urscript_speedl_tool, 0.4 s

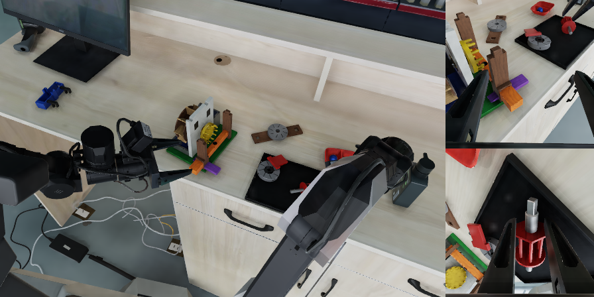R 255 674 434, -19 86 48, 16 51 -85, 24. L -81 587 450, 93 15 33, 33 0 -94, 80. Camera 704, 1 78 63, 100 -2 0

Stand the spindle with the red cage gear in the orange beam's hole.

speedl(in_tool([-0.002, 0.003, 0.015, 0.00, 0.00, 0.00]), a=5) # right
rq_move(196) # right
speedl(in_tool([0.000, 0.000, 0.000, 0.00, 0.00, 0.00]), a=5) # left
rq_move(63) # left
